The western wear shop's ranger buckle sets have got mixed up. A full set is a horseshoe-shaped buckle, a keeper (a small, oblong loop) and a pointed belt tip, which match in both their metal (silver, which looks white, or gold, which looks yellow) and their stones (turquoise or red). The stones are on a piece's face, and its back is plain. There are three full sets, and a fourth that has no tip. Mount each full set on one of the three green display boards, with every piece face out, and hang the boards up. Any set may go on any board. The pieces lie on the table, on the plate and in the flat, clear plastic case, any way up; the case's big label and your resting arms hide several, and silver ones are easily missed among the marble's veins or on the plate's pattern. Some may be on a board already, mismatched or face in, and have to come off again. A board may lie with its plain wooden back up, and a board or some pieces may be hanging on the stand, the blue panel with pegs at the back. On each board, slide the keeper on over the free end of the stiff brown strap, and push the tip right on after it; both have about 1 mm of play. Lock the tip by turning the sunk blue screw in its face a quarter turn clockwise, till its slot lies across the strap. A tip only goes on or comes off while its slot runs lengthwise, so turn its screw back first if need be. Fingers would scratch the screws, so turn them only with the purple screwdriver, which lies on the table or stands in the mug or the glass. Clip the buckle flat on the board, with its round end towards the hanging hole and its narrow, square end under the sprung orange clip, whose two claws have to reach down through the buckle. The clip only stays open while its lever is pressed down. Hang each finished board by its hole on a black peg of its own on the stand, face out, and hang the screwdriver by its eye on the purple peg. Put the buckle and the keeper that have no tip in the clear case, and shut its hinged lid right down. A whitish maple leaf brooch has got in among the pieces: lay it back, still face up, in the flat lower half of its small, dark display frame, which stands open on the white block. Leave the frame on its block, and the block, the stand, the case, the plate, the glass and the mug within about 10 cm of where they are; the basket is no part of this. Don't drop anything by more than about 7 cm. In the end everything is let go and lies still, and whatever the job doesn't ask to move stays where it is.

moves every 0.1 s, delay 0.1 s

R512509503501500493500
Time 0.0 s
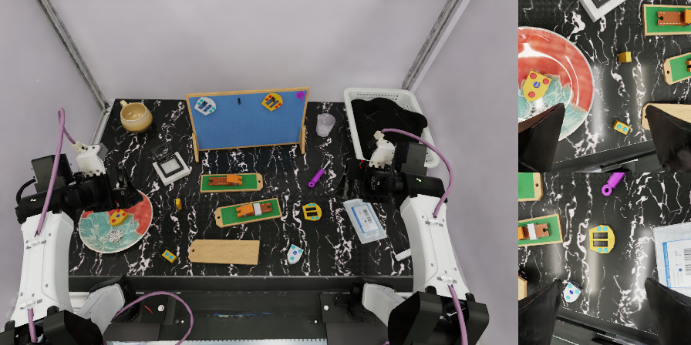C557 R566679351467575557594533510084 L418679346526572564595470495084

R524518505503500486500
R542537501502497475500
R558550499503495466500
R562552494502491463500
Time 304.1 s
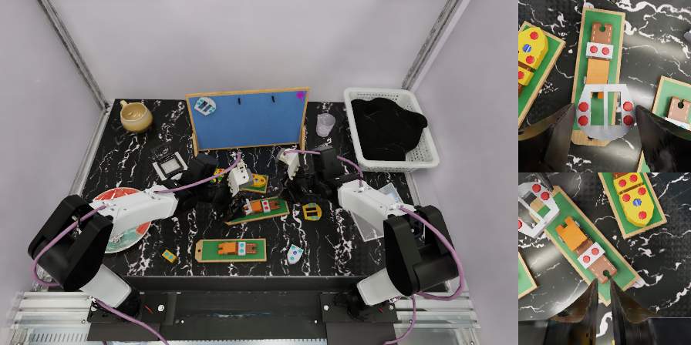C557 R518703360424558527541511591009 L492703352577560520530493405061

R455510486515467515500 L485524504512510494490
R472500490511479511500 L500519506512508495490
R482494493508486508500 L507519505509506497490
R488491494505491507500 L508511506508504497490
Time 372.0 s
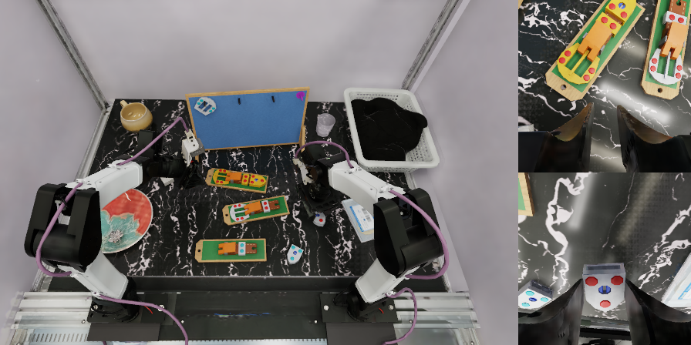C557 R550712348498599510590498544038 L467701371581553526537488408022

R479496520498437508490 L545521445515538479500
R476496521499437509490 L531518453510529484500
R474496521501440510490 L517509471506518488500
R473497521502442511490 L510502483504511491500
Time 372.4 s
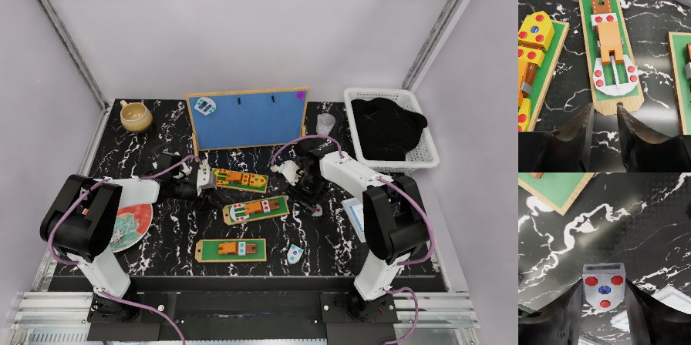C557 R546712354489599504552502585038 L480710356592539502503497400022

R472498519502447511490 L506500489501507493500
R472499518503452510490 L505500489499506495500
R471501516503459509490 L504502489498505496500
R471503514504464509490 L503502488497505497500
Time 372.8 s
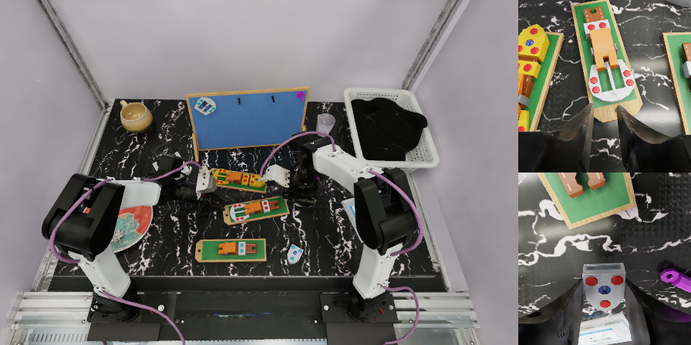C557 R540714360483598499507502600038 L481709355593535500499502400022

R472508509503474508490 L503503489496504497500
R473512505502483507490 L502503491497503498500
R476510502501490506490 L501502494497502499500
R479508498499494505490 L500501497
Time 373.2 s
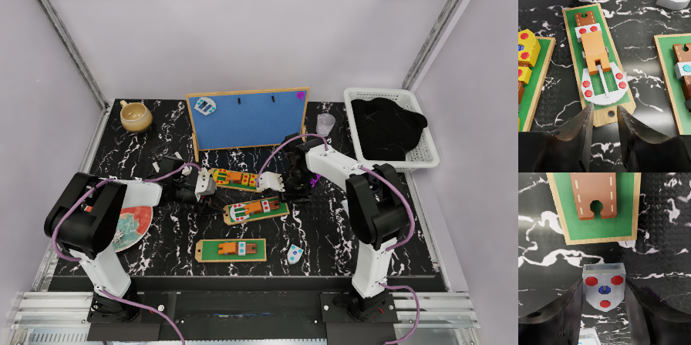C557 R535717363481598497484500599038 L482710353594533496495500400022

R485505496498496504490
R488503496498498504490
R490501497498498504490
R490501497498498504490
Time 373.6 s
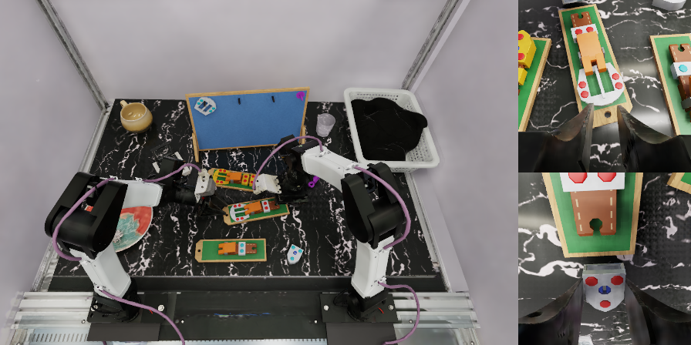C557 R533718363480598497482500598038 L482710352595532494494500400022

R490501497498498504490
R490501496498498504490 L500499502
R491500497498498504490 L500499503
R494499498499499503490 L500499503
